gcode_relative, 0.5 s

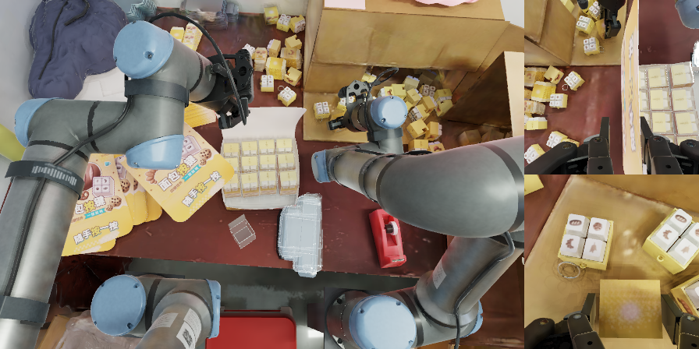R 579 -230 29, 42 17 -89, 37 -93 0, 57. L 419 49 340, 31 -39 -87, -95 -13 -29, 25. Camera 20 -16 968, 36 2 -93, 8 -100 1

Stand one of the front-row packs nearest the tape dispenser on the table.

T1 G91 G1 X-28.4 Y-9.0 Z57.0 A-2.1 B-1.6 C10.2 S56.7
T2 G91 G1 X0.0 Y0.0 Z0.0 A0.0 B0.0 C0.0 S25.7
